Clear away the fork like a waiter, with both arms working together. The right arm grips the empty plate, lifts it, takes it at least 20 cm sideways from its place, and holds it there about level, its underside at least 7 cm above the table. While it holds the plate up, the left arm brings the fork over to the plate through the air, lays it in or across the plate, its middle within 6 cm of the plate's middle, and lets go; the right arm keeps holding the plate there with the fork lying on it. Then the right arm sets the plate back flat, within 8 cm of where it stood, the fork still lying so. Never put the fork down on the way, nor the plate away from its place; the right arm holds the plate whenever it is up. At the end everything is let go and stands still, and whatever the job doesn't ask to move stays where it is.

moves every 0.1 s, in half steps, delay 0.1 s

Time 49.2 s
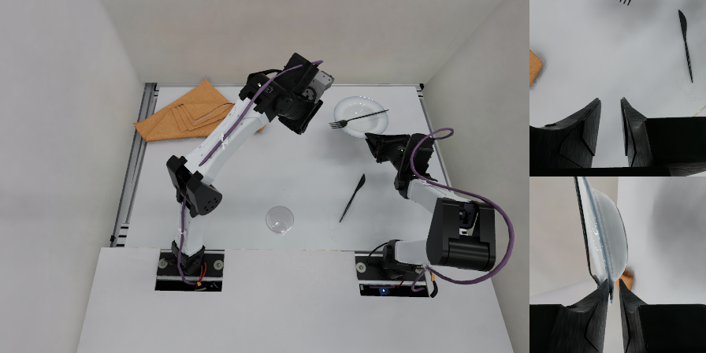C562 R582698393483533593505594467011 L523666379545578543570499429026

R587496542507528498491 L503504505
R591496543507528498491 L503504505
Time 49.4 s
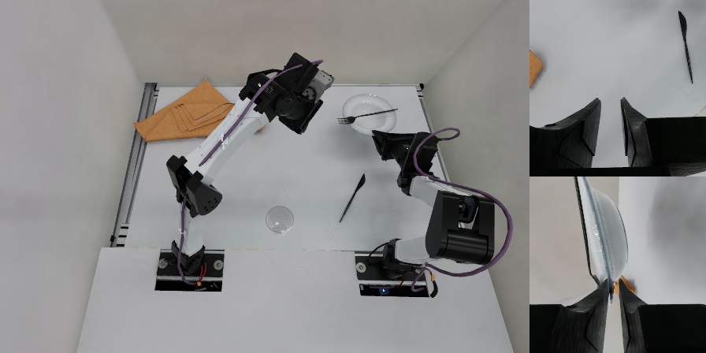C562 R589699396490534594503594466011 L523666379545578544570499429026

R591494543507528498491 L501506503
R589498542507530498491 L501506503
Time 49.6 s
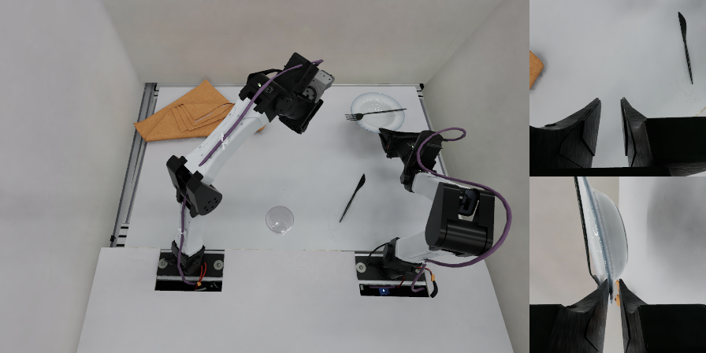C562 R596700399496534594500594466011 L523666379546577544570499429026

R589502542507530498491 L501506503
R587506542507530498491 L499506502
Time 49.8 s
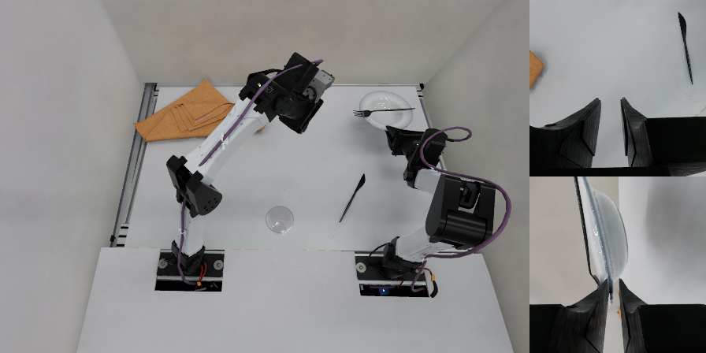C562 R602701402503534594498594466011 L523666379546577544570499429026

R578526537507524498491 L499506502
R572538532507518498491 L499506502
